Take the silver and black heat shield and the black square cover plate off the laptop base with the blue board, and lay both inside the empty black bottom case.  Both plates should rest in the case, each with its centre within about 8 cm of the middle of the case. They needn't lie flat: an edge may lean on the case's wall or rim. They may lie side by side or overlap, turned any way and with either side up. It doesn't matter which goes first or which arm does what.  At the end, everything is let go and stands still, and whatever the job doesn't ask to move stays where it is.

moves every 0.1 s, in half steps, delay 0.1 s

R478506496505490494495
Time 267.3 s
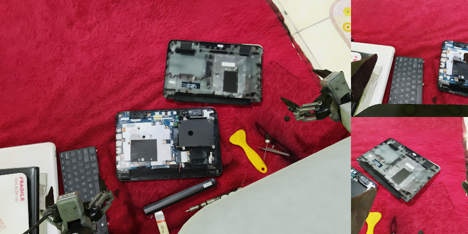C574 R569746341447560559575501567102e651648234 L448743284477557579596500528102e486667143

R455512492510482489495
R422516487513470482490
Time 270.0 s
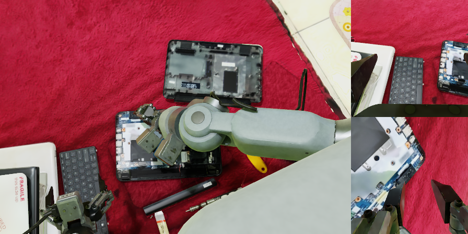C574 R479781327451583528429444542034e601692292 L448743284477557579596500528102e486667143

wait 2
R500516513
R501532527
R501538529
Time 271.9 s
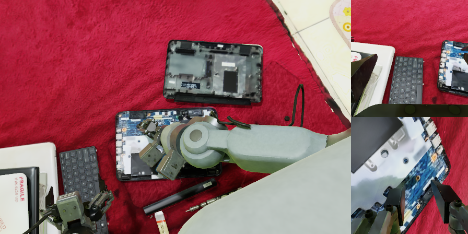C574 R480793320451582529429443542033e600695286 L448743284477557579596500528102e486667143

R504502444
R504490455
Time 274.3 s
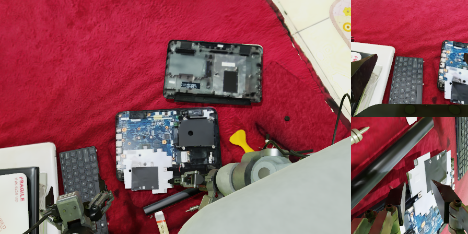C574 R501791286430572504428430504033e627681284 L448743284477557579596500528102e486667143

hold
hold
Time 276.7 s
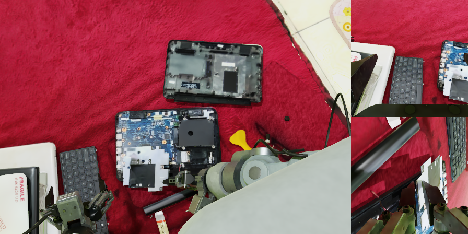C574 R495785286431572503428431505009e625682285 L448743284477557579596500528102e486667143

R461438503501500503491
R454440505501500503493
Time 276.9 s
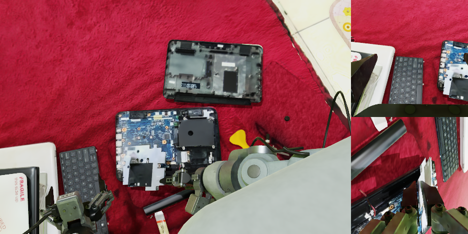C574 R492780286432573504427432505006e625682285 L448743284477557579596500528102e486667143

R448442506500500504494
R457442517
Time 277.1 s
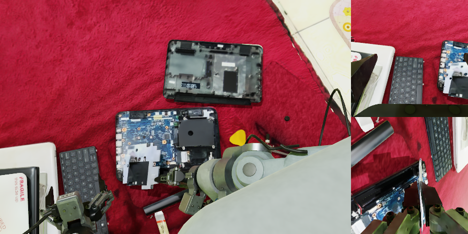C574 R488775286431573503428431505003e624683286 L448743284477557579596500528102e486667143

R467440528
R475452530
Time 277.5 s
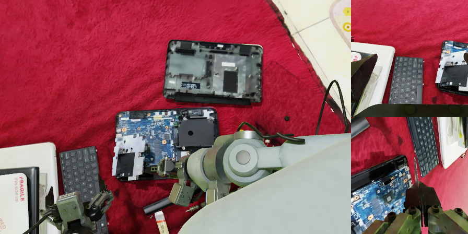C574 R484768291431572504428431505000e622682289 L448743284477557579596500528102e486667143

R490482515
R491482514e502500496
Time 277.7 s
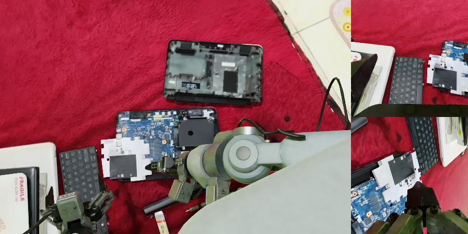C574 R484767293431572504428431505000e623682289 L448743284477557579596500528102e486667143

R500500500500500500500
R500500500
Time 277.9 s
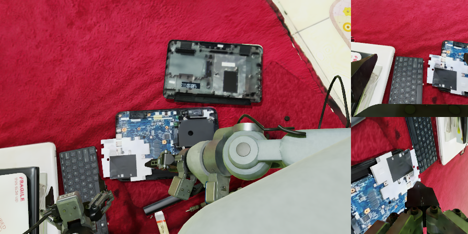C574 R484767294431573504428431505000e623682289 L448743284477557579596500528102e486667143

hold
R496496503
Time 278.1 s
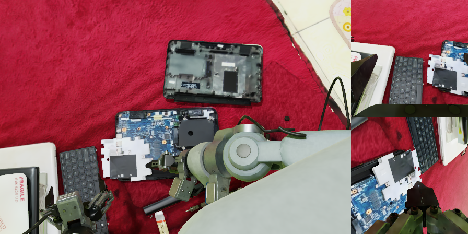C574 R485767293432573504427431506000e623682289 L448743284477557579596500528102e486667143

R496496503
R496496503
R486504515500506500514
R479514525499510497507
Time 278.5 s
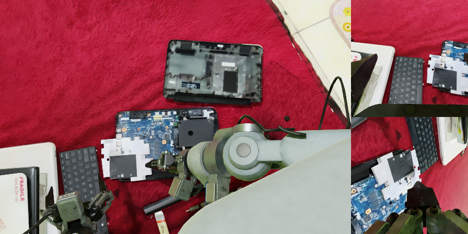C574 R484768294432573505427431506001e622683288 L448743284477557579596500528102e486667143

R468524540498518495509
R463532551499522493500
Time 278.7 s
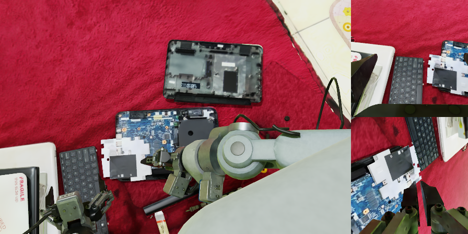C574 R481770298433574508427433511007e618686288 L448743284477557579596500528102e486667143

R472522535498516495500
R474524536499516493511
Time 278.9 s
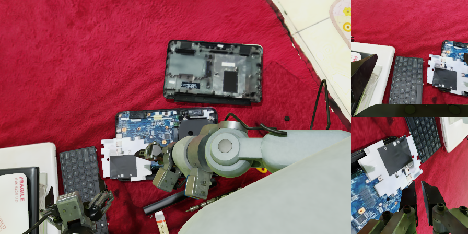C574 R477772302435576511426434516010e613689287 L448743284477557579596500528102e486667143

R466532548499520493510
R463526545498520495507
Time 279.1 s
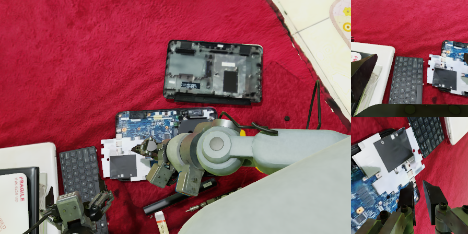C574 R474775306438577515426436522018e608691287 L448743284477557579596500528102e486667143

R471532548497520492510
R465534550497522492509
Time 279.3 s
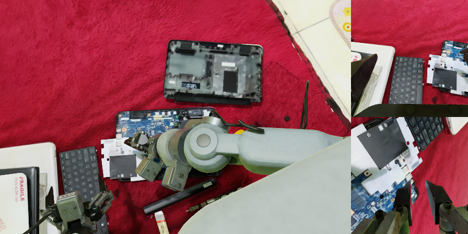C574 R471778310442579519426439528022e602694286 L448743284477557579596500528102e486667143

R468528544499520493506
R473526538499516493508
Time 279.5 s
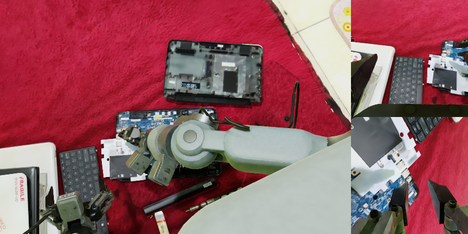C574 R467781315445581523427441534027e596696286 L448743284477557579596500528102e486667143

R472528540499518493507
R481532535500512496505
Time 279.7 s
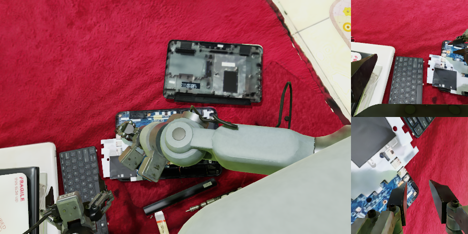C574 R465784319449582525428443538033e591697285 L448743284477557579596500528102e486667143

R493536523
R505538513
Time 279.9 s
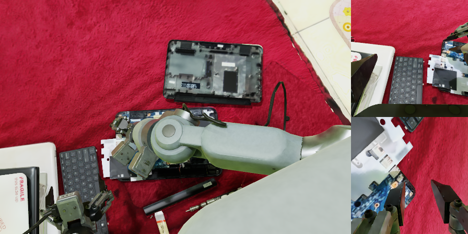C574 R464787321450582526428443539034e587698285 L448743284477557579596500528102e486667143

R501532503
R498524495
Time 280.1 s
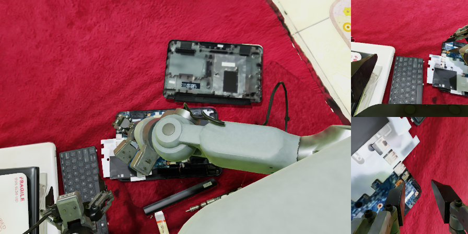C574 R464790322450582526428443539034e586698285 L448743284477557579596500528102e486667143

R500520491
R501512485e501498507
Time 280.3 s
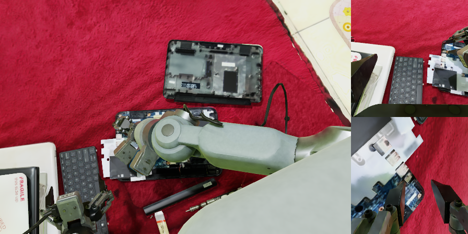C574 R464792322450582527428443540034e586698285 L448743284477557579596500528102e486667143

R500506480e505496509
R502500472
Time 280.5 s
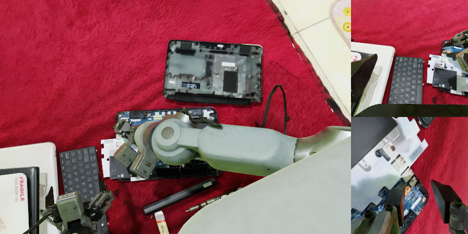C574 R464793320450583526428444540034e586698285 L448743284477557579596500528102e486667143

R503498461
R502498450
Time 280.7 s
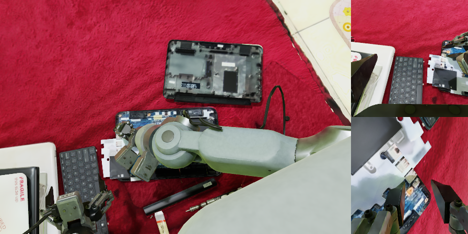C574 R465793317450583527428444540034e587698285 L448743284477557579596500528102e486667143

R502498450
R502486459
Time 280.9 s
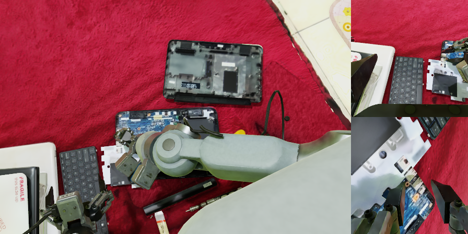C574 R465793313450582527428443540034e588699283 L448743284477557579596500528102e486667143

R501474470
R505462461501488507500
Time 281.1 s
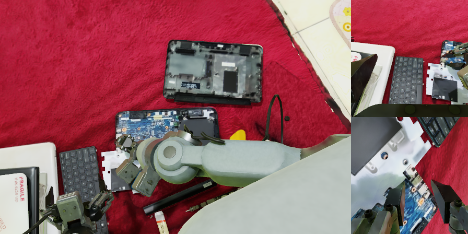C574 R466792310451583526427444540034e590698282 L448743284477557579596500528102e486667143

R512458442503476512500
R516472448501480507500
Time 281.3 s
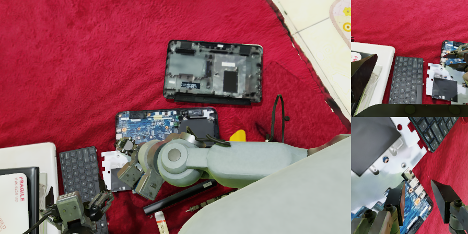C574 R468788306446581523427441533034e594697283 L448743284477557579596500528102e486667143

R524482449501480507500
R534484447502476510500
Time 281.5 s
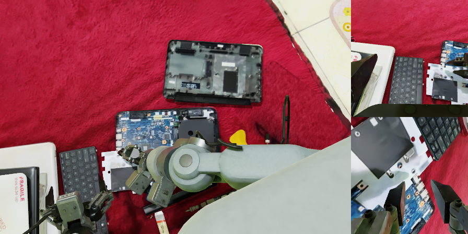C574 R469786301442579520426439528034e600696283 L448743284477557579596500528102e486667143

R548496445501476507500
R541494446502476510500
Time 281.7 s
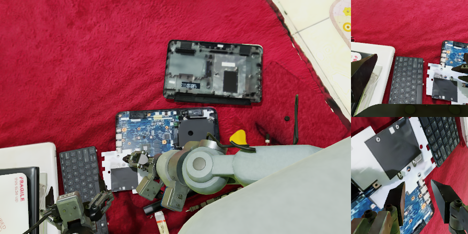C574 R475786296439578515425437521034e606693284 L448743284477557579596500528102e486667143

R538496454502478510500
R538502458501482507500
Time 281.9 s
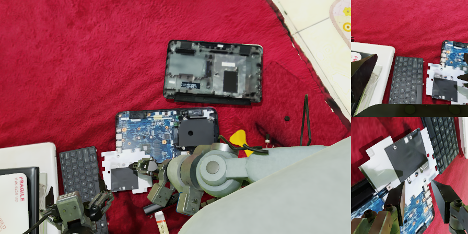C574 R479786292435575511426434515034e611691285 L448743284477557579596500528102e486667143

R528498465502484505500
R513496477501492503500
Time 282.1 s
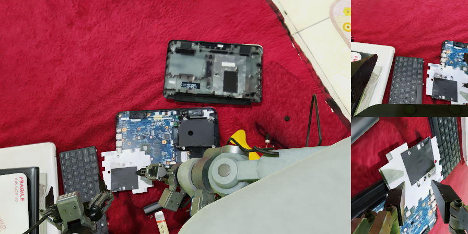C574 R483787289433574508426433510034e614689285 L448743284477557579596500528102e486667143

R507502486500494504500
R506506487499492506500
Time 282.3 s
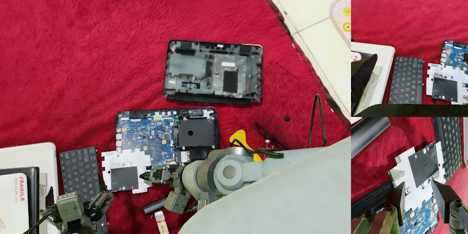C574 R482786288432573507428431509034e615688285 L448743284477557579596500528102e486667143

R516518490499490502500
R516516494502492501500
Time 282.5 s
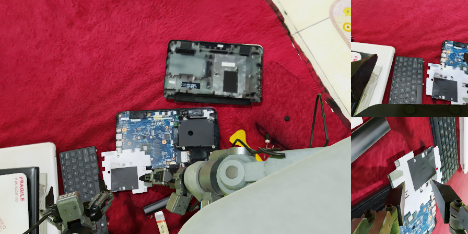C574 R484788287431572504428431507034e616688286 L448743284477557579596500528102e486667143

R511510496
R511512492500494500500
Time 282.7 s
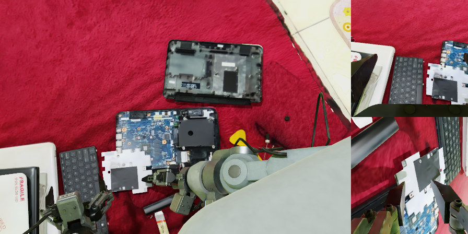C574 R485788287431572504428430505034e616687286 L448743284477557579596500528102e486667143

R511512492499494502500
R511512496501494503500
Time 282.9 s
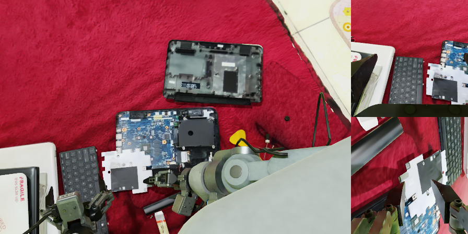C574 R486789286430571502429430503034e617687286 L448743284477557579596500528102e486667143

R508508497
R504504497
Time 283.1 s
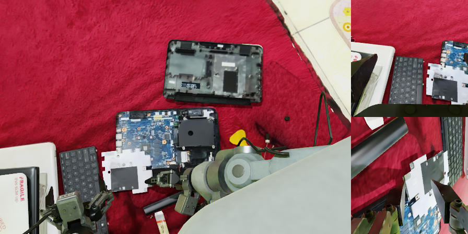C574 R487790286430571501429430502034e617687287 L448743284477557579596500528102e486667143

hold
hold
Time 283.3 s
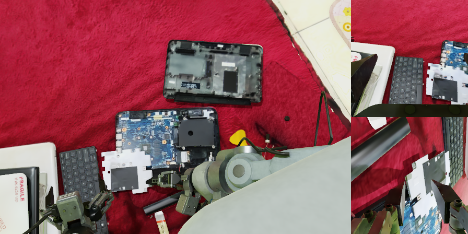C574 R487790286430571501429430502034e617687287 L448743284477557579596500528102e486667143

R494510499500498500500
R489520499501494498500
R484522501
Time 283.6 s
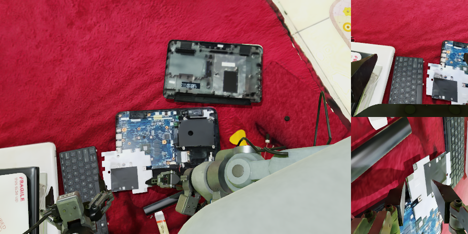C574 R486792285430571500429430501034e615688287 L448743284477557579596500528102e486667143

R479520503
R483514499
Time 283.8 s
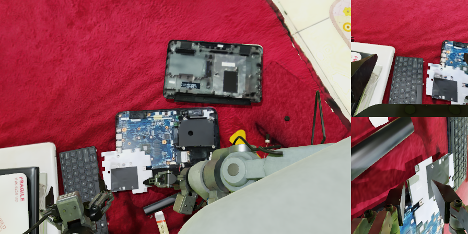C574 R484794286430572499428430500034e613689287 L448743284477557579596500528102e486667143

R489510499
R496506500
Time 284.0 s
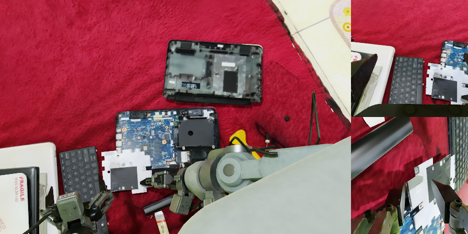C574 R483795286430572499428430500034e612690287 L448743284477557579596500528102e486667143

R496502500
R498500499500500500465
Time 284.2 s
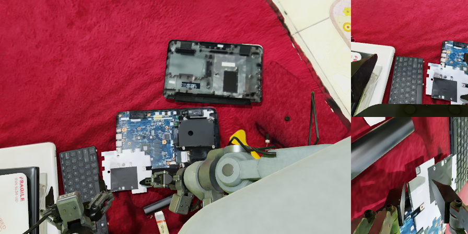C574 R483796286430572500428430500034e611690287 L448743284477557579596500528102e486667143

R499500497500500500465
R499500497500500500477
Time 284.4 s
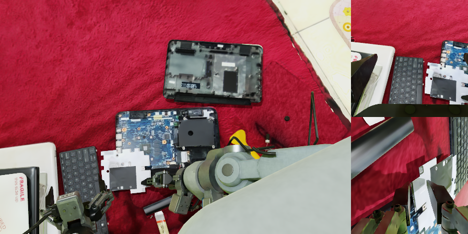C574 R482795286430571500429430500016e611690287 L448743284477557579596500528102e486667143

R501502498500500500484
R503502499500500500484
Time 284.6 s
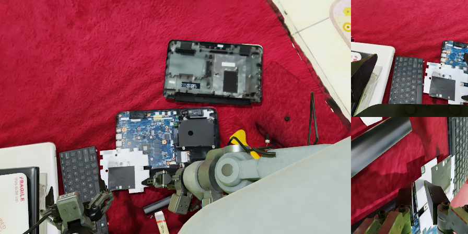C574 R482795286430571500429430500016e611690287 L448743284477557579596500528102e486667143

R503502499500500500484
R503494499
R505484498
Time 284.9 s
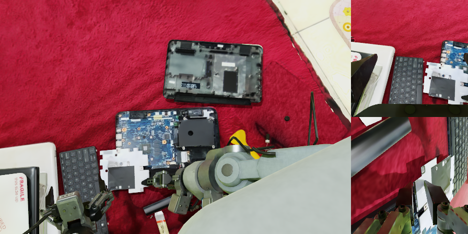C574 R482795286430571500429430500016e611690287 L448743284477557579596500528102e486667143

R501462498
R494448499498500499485
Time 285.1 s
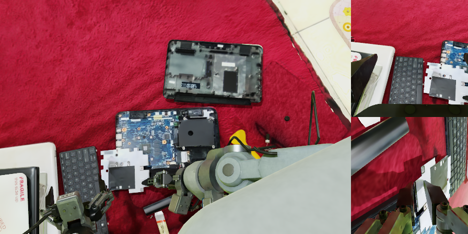C574 R483792286430572499428430500013e613689288 L448743284477557579596500528102e486667143

R480438500499500502487
R474436503501500503489
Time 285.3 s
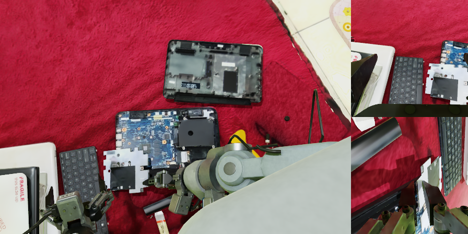C574 R482787285431572499428431500009e614688288 L448743284477557579596500528102e486667143

R468436502501502503491
R463436504501502503493
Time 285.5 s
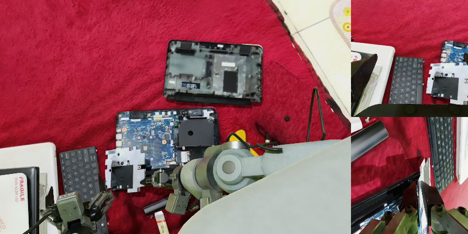C574 R480782285431573500427431500005e614687289 L448743284477557579596500528102e486667143

R454440503498500504495
R450442503
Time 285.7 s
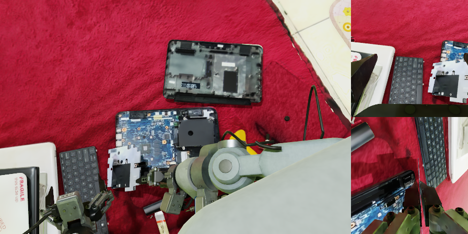C574 R477778285432573499427432501003e613688290 L448743284477557579596500528102e486667143

R456438514
R461436526
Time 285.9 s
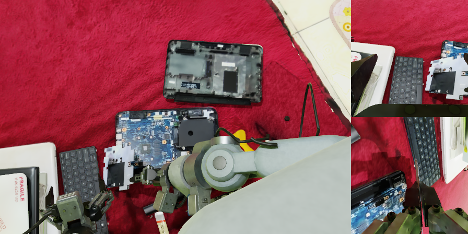C574 R473773286432573499427432501003e612688291 L448743284477557579596500528102e486667143

R474450532
R484466525
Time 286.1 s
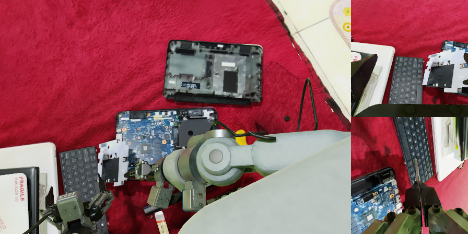C574 R471769289431572499428431501003e611688292 L448743284477557579596500528102e486667143

R491478518e503500499
R492482516e501500498
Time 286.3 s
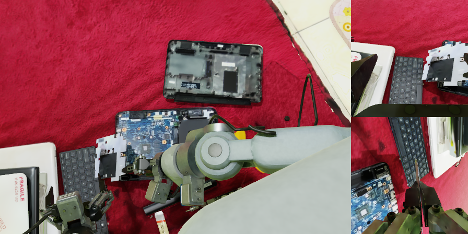C574 R471768291431573499427431500003e611688293 L448743284477557579596500528102e486667143

R491482514
R492482512
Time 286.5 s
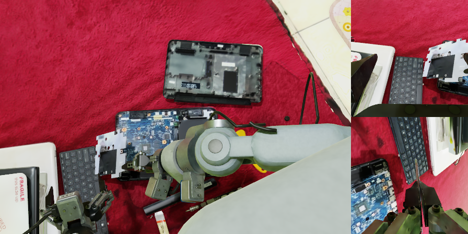C574 R471767292431572499428431501003e611687293 L448743284477557579596500528102e486667143

R490480515
R491482514
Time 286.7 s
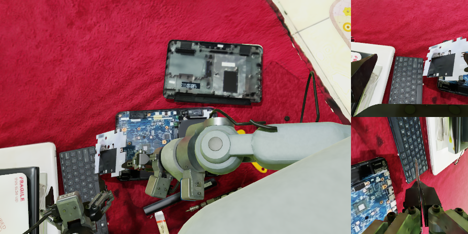C574 R471766293431573499427431501003e611687293 L448743284477557579596500528102e486667143

R492484507
R492488503
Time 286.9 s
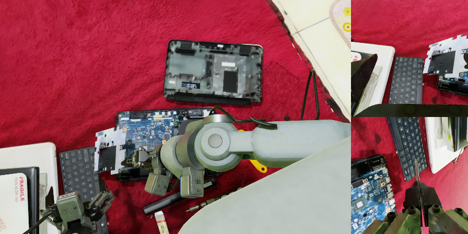C574 R471766294431572499428431501003e611687294 L448743284477557579596500528102e486667143

R493488501
R493488501
R493488501
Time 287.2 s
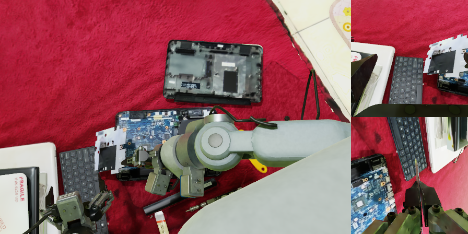C574 R471766294431572499428431501003e611687294 L448743284477557579596500528102e486667143

R495490502
R496494500
